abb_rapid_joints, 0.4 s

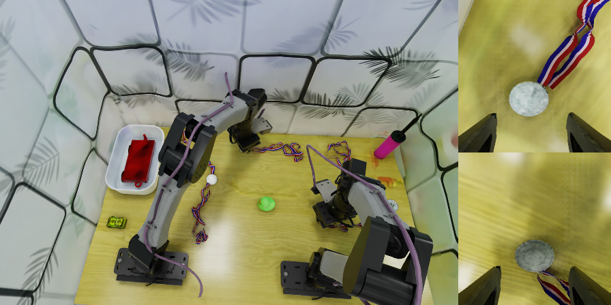R joints -15 76 33 -47 0 -37, 170 -274 37, 0 0 -100, 39 -92 0, 51. L joints -29 134 108 -58 3 26, 408 -8 37, 5 -9 -99, -82 -57 1, 53. Camera -96 20 879, 49 2 -87, 7 -100 2
T_ROB_R: MoveAbsJ [-14.6,76.0,33.2,-47.4,-0.2,-37.4], vmax, fine, tool0;
T_ROB_R: g_MoveTo 50.8;
T_ROB_L: MoveAbsJ [-29.3,134.2,107.7,-58.3,3.1,26.0], vmax, fine, tool0;
T_ROB_L: g_MoveTo 52.7;

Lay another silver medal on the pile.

T_ROB_R: g_MoveTo 52.0;
T_ROB_L: MoveAbsJ [-29.3,134.4,108.2,-58.1,3.3,26.0], vmax, fine, tool0;
T_ROB_L: g_MoveTo 53.9;
